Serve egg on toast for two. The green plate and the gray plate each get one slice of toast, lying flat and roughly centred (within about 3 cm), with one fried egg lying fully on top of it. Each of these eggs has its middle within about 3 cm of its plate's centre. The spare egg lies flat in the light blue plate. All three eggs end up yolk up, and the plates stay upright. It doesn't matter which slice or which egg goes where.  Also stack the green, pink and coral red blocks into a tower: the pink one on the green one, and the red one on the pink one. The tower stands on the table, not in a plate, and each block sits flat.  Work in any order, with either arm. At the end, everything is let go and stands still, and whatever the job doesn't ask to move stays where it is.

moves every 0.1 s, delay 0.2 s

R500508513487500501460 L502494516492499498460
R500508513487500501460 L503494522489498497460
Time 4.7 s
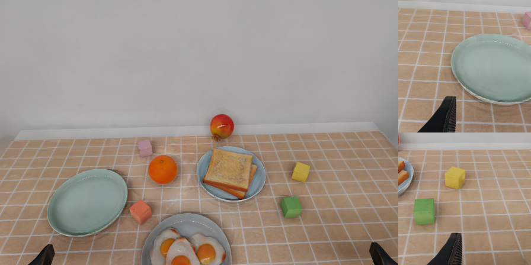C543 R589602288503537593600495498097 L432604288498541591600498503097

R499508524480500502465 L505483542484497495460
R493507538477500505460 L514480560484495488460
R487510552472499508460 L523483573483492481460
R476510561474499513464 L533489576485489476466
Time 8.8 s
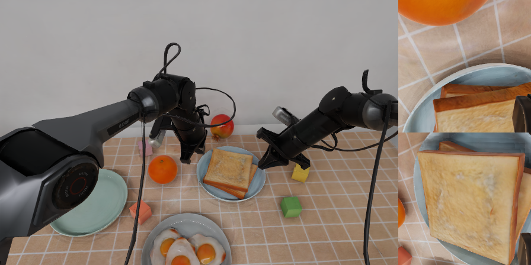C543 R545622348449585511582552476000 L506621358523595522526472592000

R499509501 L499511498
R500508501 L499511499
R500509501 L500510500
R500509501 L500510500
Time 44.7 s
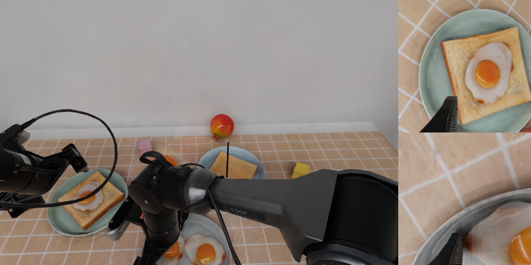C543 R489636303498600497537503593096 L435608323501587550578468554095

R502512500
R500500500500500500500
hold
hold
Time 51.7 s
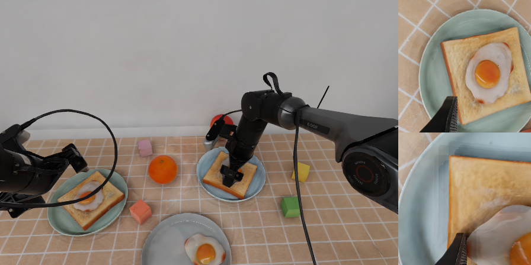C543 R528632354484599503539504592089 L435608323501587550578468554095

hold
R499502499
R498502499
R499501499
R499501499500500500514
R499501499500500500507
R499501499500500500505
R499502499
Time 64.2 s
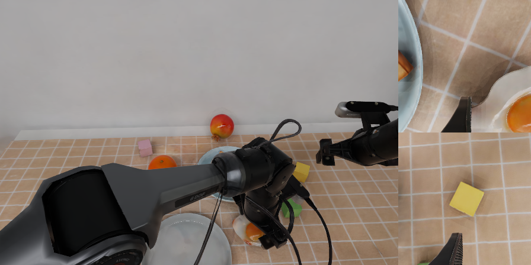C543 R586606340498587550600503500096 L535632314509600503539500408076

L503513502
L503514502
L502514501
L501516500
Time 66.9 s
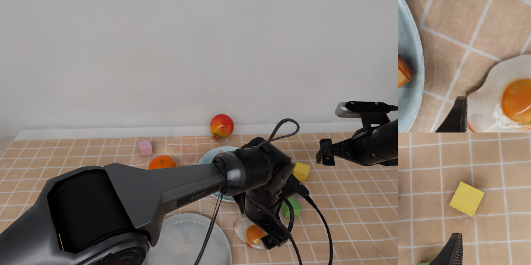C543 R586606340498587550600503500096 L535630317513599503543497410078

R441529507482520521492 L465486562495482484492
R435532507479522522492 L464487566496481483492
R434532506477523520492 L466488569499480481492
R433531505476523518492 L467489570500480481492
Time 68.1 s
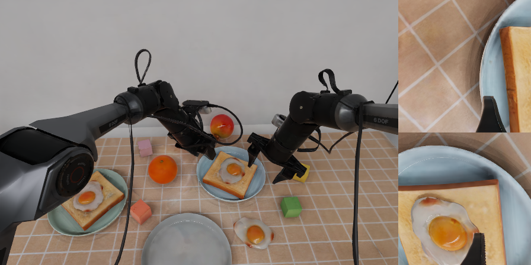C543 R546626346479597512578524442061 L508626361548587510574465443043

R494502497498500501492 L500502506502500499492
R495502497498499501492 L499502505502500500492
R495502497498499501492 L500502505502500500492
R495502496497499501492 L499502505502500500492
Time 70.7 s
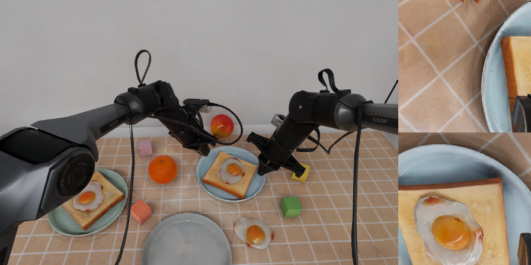C543 R546626346478597512577525442000 L508626362549586512573466441000

R495512494497499500500 L500510499
R495512494 L500510499
R495513494 L501511499499499500500
R495511495 L501509499
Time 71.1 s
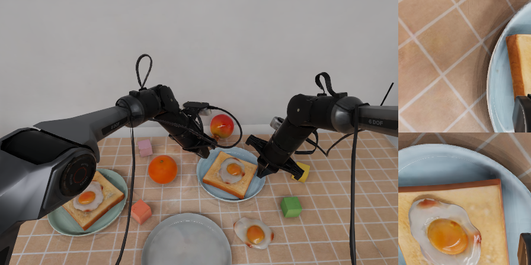C543 R546629346478597511577524441000 L508628362549586512574466441000

R494512496 L501510499
R493512496 L502511499
R494512496 L502510499
R494512496 L503510498
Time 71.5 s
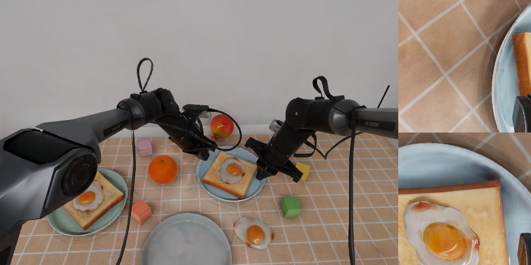C543 R545631346478597511577524441000 L508631362549586512574466442000

R493512497 L504510497
R494511497 L504509497
R493512497 L504510497
R493512498 L504511497
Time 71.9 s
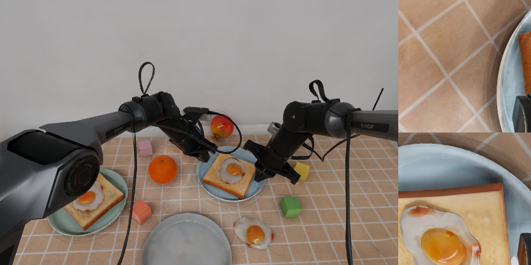C543 R545633346478597511577524441000 L509633362549586512574466442000

R493510498 L503509498
R494508497 L502507498
R495505497 L502505498
R495504497 L502504498
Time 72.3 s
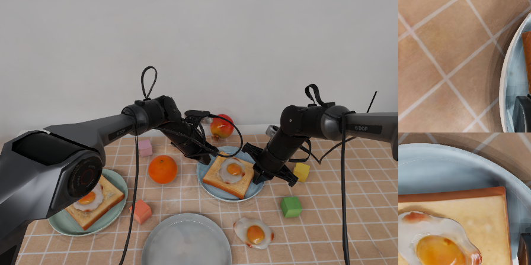C543 R544635346479597511577523441000 L509635362549586512574466442000

R495504497 L502503498
R495504497 L501504498
R495504497 L501503498
R495504497 L501503498
R495504497 L501504498
R496503498 L501503498
R498502499 L501503498
R500500500 L500500500
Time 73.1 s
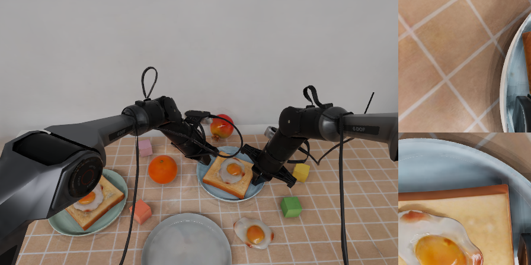C543 R543636345478597510578523441000 L509635362549586512574466442000

hold
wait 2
R498502502 L504505497
R496505505 L508510494
R494503505501500501500 L512509491499501499500
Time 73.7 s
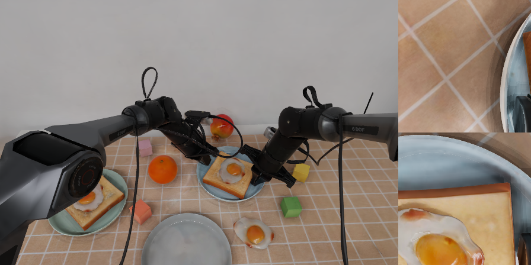C543 R543636346478597510578524442000 L509635362549586512574466442000

R492501504 L515507489
R490500504502500502500 L517504486498502498500
R487499505503500502500 L518503484498503498500
R485498506503500503500 L521502482497504498500
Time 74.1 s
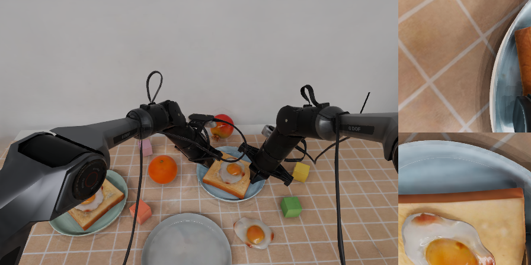C543 R542636347477597511578525442000 L512637360549586512574466442000

R483497507504500503500 L524502479496504498500
R483489507504500503500 L524493479497504498500
R483482507504500503500 L524484480497504498500
R483476507504500504500 L524477480497504497500
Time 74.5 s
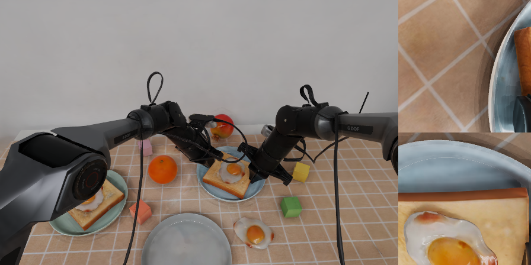C543 R542636347477597511578525442000 L513637361550586512574465442000

R484470508505501504500 L524470481498505497500
R484466509507501504500 L524465480499506497500
R484463510507501504500 L524463480499506497500
R481463503507502504500 L520465473498506497500
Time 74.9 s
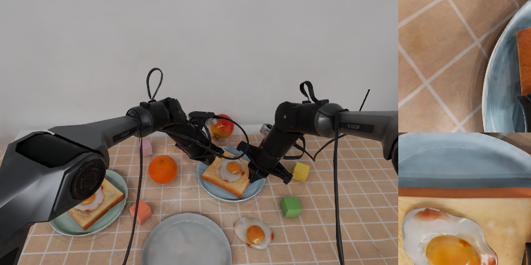C543 R541633346477597508578524442000 L513632361550586513574465443000

R477465495507503504500 L516467466497507497500
R472468484507504504500 L509473455497508497500
R469472474506505505500 L504479446496509498500
R471477479506505505500 L507485450496509497500
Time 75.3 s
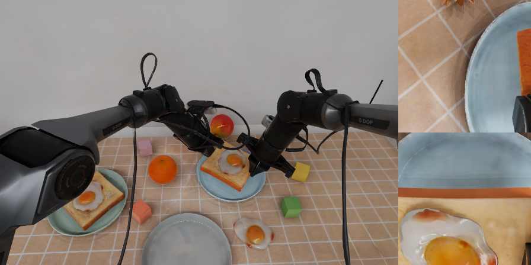C543 R539626344477597510578524442000 L511624360550585514574466442000

R471481481508506505500 L506489451496508497500
R470482480509506505500 L503491450496508497500
R470483480509506505500 L502493449496508497500
R469485479508506506500 L500496448496508497500
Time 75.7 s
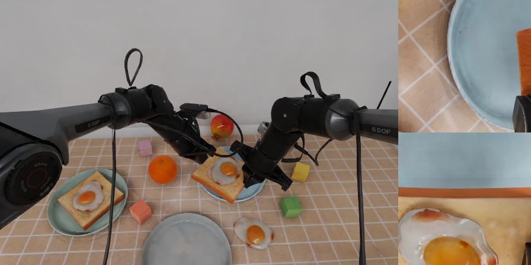C543 R533622331478597509575523438000 L506620348550586510571466438000

R468487479509507507500 L499498447496509497500
R469488480509507507500 L499500449496508497500
R468489480509507507500 L498501448496509497500
R468490480509506507500 L497502447496508497500
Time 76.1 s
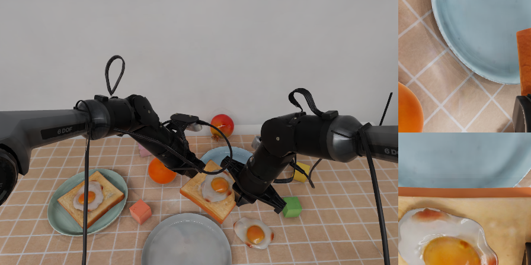C543 R527622319480597510573522435000 L500620336550586508568466435000

R468490482508506508500 L497503449496508497500
R468490481508506508500 L496503449495508497500
R468490482508506509500 L495503449495508497500
R468489484508506509500 L496503451495508497500
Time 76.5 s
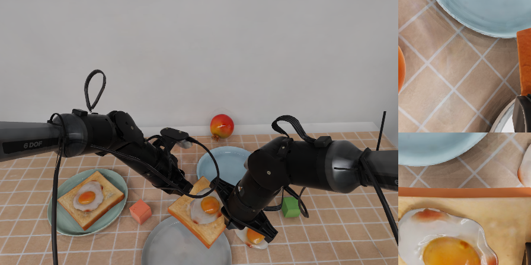C543 R522623308481598511570522432000 L496621327551586506565466432000

R473488494508505509500 L500502460495507497500
R475488497508504509500 L502501464495506497500
R476487499507503509500 L502501465495506497500
R476487499507503509500 L502501465494506497500
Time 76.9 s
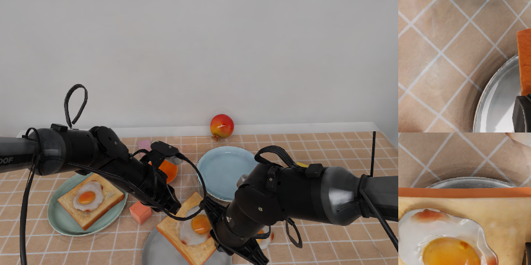C543 R516625298482598513567522429000 L492623318552585504562466429000

R477487501507503509500 L503501466494506497500
R478487503507503509500 L504500469494506498500
R479486505507502510500 L504500470494505498500
R480486506507502510500 L505500471494505498500
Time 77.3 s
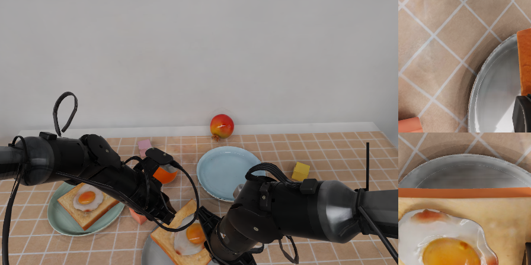C543 R514625294483598514566522428000 L490623314552585504561466428000

R480486506507501510500 L504501471494505497500
R480486506506501509500 L504501471494505497500
R480486507506501509500 L505501472494505497500
R482486509506501509500 L506500475494505498500
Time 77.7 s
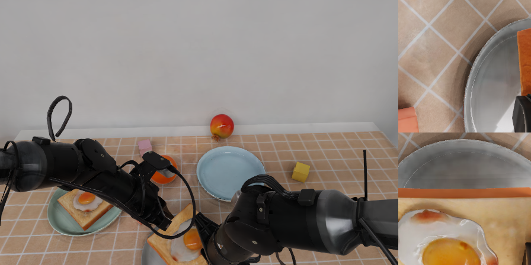C543 R513626291482597514565522428000 L488623312553585504560466428000

R483486511506501509500 L507500477494505498500
R484486512506501509500 L508500477493505498500
R484486513506501509500 L508500477493505498500
R484486513507501509500 L508500477493505498500
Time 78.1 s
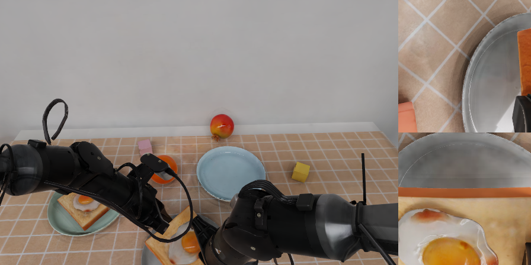C543 R512626290482597514565522427000 L488623311553585504560466427000

R484486513507500509500 L508500477493505498500
R484486513506500509500 L508500477493505498500
R484485512506500509500 L508500477493505498500
R484485513506500509500 L508500477494505498500
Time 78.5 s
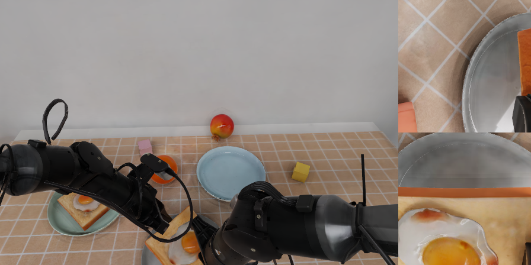C543 R512626290482597515565523427000 L488623311553585504560466427000

R483492512506501509500 L507508477494505498500
R483498512506500509500 L506516477493505498500
R482503512506500509500 L506522476493505498500
R482506512506500508500 L506525476493504498500
R483506512506500508500 L506524477493504498500
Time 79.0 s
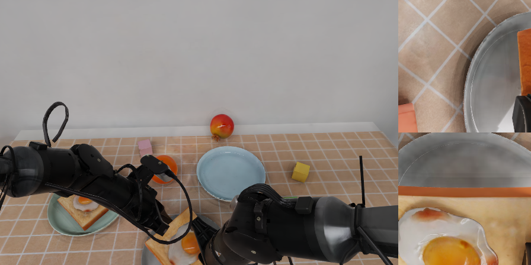C543 R512628290482597515565523427000 L488626311553585504559466427000

R483505512506501509500 L507521477493505498500
R483504512506501509500 L507518477493505498500
R483502512505500508500 L507517477493505498500
R487500510504500507500 L505512480493504499500
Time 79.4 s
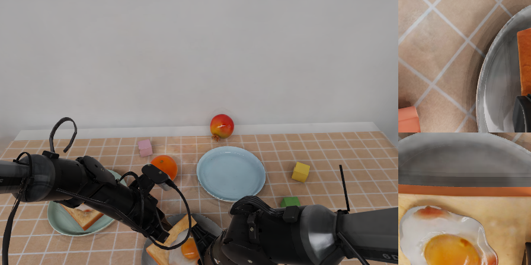C543 R512633290481597516564524427000 L488632311553585504560467427000

R491498508503500505500 L504507483494503499500
R495497506502501504500 L501504487495502499500
R498498505502501502500 L500504490496502500500
R499499504 L499504491497501500500
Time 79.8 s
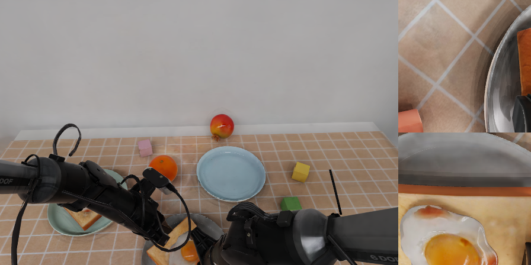C543 R512635290481597516564524427000 L487634311552585504560467427000

R501501503500501501500 L498503493497501500500
R503502502500501500500 L497503495498501500500
R505503501500501499500 L497503496498500501500
R507501499 L495502497
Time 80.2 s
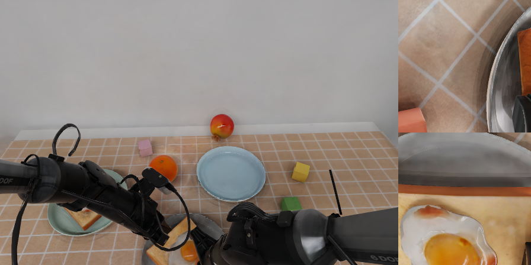C543 R511635290481597516564525427000 L487634311552585504560467427000

R508500497 L494501499
R507500498 L495501498
R505499500 L498500497
R504498501 L500500497
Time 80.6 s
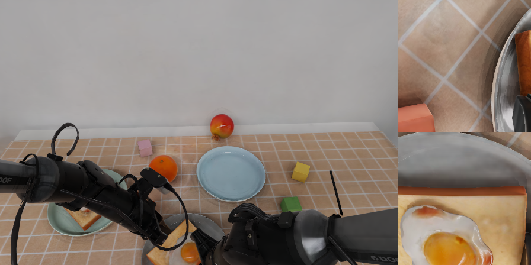C543 R513636289482597516564523427000 L486634311552586504560467427000

R504498501 L500500497
R503498500 L500500497
R503499500 L500500497
R503499501 L500500497
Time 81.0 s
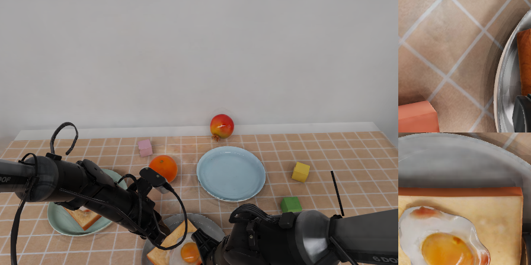C543 R513636289482597516564523427000 L486634311551586504560467427000

R503499501 L500500497
R503498501 L500500497
R503498501 L500500497
R503499501 L500500498
R503499501
R503498501
R503499501
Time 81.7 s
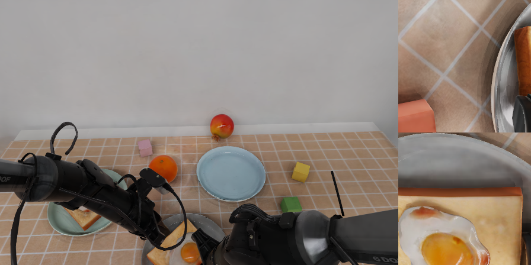C543 R513636289482597516564523427000 L486634311552586503560466427000

R503499501
R503498501
R503498500
R503499501
R503499501
R503499501
R503499501
R503498501
R503498501
R502498501
R502499500
R502499500
R504492500 L499494500
R505486499 L498488501
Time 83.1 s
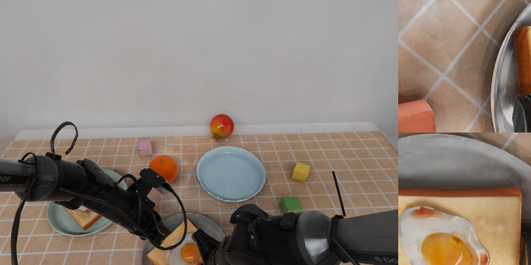C543 R513636289482597516564524427000 L486634311552586502560466427000

R505476499 L498477501
R505471499 L500467501
R511478507501487495536 L496464501503500501514
R517487516502474491536 L491466500505500503514
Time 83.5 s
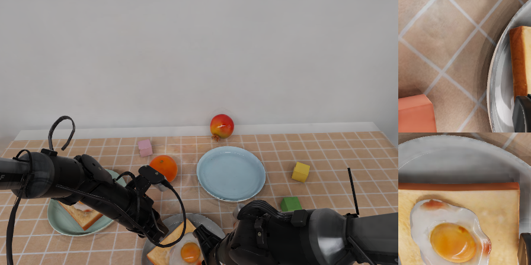C543 R514630289482597517564525427000 L485629311552586501560465428000

R523495522502464488540 L479470500509499507540
R525497524502460487538 L469472501513499510539
R526499524501458487540 L456474501519498515540
R526500523500458488525 L446477499523497518540
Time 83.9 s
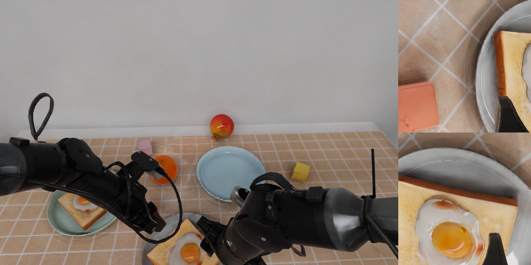C543 R520626296486598514586519453060 L480619311547588509561475425045

R526501523498458489510 L439478500527495520538
R525501523497458490500 L436477504530494520522
R525501523496458491500 L440478505530495518507
R525501522495458492500 L446479505528496516500
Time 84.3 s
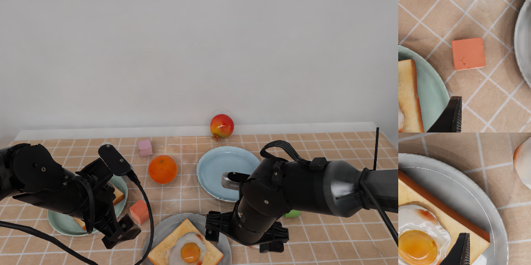C543 R528626304493599508600507498085 L462611310527591532565507425095

R523501520494461494500 L462483505522497512500
R521501518494464496500 L474487504516498508500
R516501513495474498500 L487491504510499504500
R511500509496482498500 L495495503506499501500
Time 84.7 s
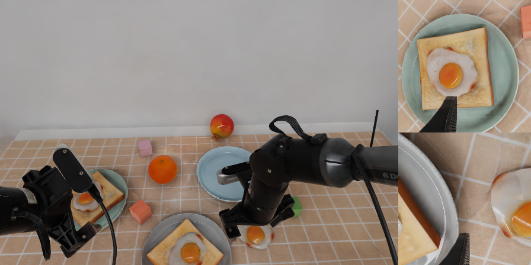C543 R535627312498600501591501541085 L448606310511584553564535432096

R506500505498491499500 L498496502505500500500
R502500502498496500500 L499497502504500500500
R501500501 L500497502504500500500
L500497502504500500500
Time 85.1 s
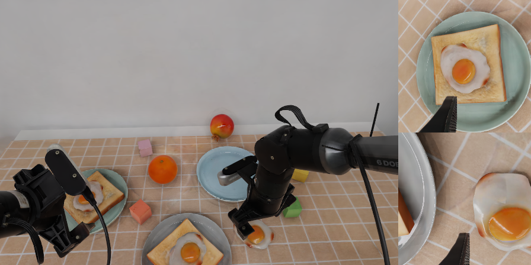C543 R538627314499600498584502555085 L446605310510583555564537433096

L500497502504500499500
L501497502503500499500
L501497502503500499500
L501497502503500499500
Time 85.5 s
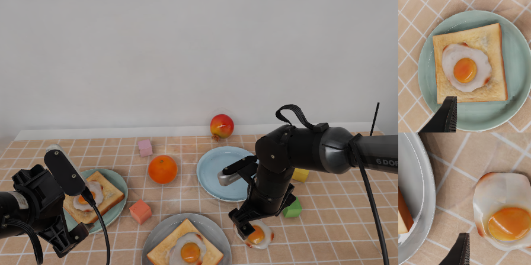C543 R538627314499600497583502555085 L446605310509583556564538433096

L501497502503500499500
L502497502503500499500
L501497502503500499500
L501497502503500499500
L501497502503500499500
L501497502503500499500
L502497502503500499500
L502497502503500499500
L501497502503500499500
L501497502503500499500
L501497502503500499500
L501497502503500499500
L501497502503500499500
L501497502503500499500
L502497502503500499500
L501497502503500499500
L501497502503500499500
R500502499 L501497502503500499500
R500505498 L501498502503500499500
R500507498 L501498501
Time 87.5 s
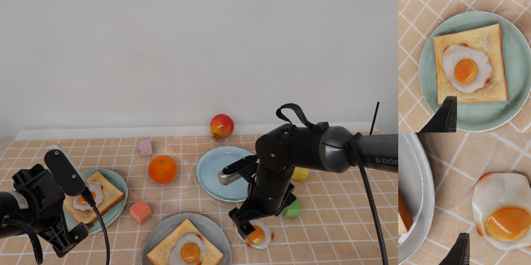C543 R538627314499600496584503555085 L446605310510582556564538433096

R500509497501499499500 L501498501
R500511495 L501498501
R500510495 L501498501
R500510495 L501498501
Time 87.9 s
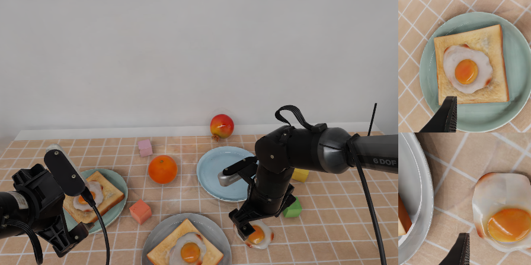C543 R538628314499600496583503555085 L446605310510582556563539433096

R500511495 L501498501
R500511496 L501498501
R500511496 L501498501
R500511497 L501498501
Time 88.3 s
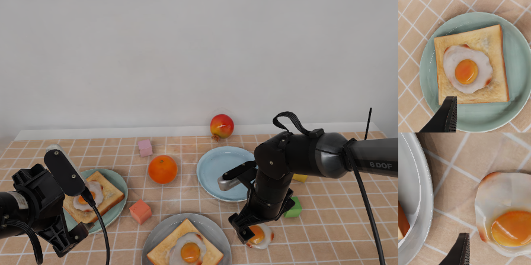C543 R538631313499600496583503555085 L446605310510582557564539433096

R500510497
R501511498
R501511498
R501511497
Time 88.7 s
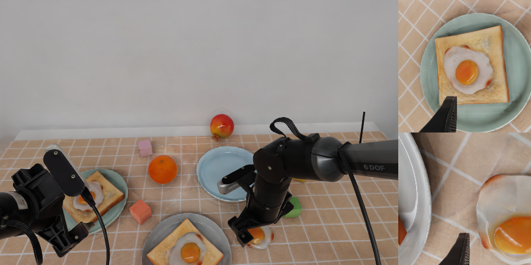C543 R538633313499600496583503555085 L446605311510582557564539433096

R501511497
R501511497
R501510498
R501511498
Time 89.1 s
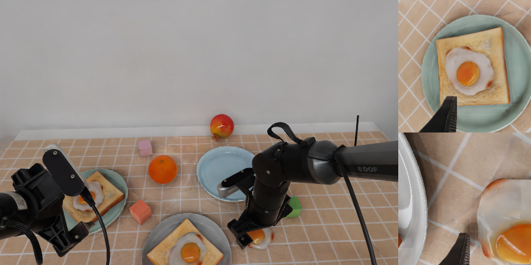C543 R538636313499600496583503555085 L446604311510581558564539434096

R501511497
R500500500
R500500500500500500500
hold
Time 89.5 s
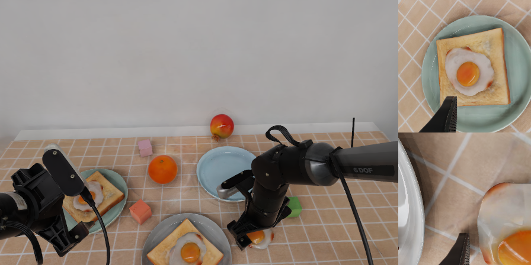C543 R538637313499600496584503554085 L446604311510581558564539434096

hold
R499502500
R499503500
R499503499500499500495
R500503499500499500495
R500503499500499500492
R500503499500499500492
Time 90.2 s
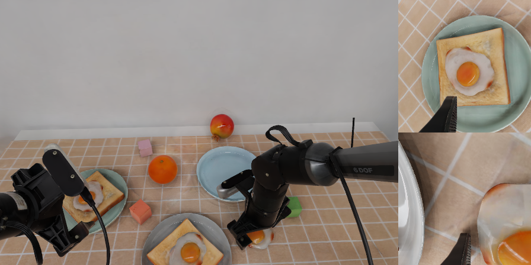C543 R538637313499600496584503555081 L446604311510581558564539434096

R500503499500500500492
R500503499500500500492
R500503499500500500492
R500503498500500500492
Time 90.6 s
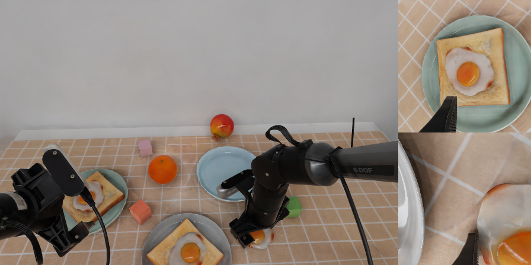C543 R538637313499600497584502555071 L446604311510581558564539434096

R500503498500500500495
R500503498500500500495
R499492502500500500506
R498481506
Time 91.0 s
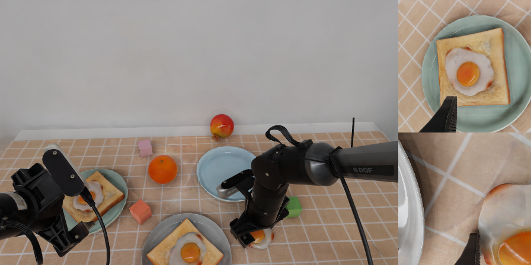C543 R538637313499600497584502555070 L446604311510581558564539434096

R495474517501499501500
R493469528503498502500
R491472541504497503500
R489478549505497504500
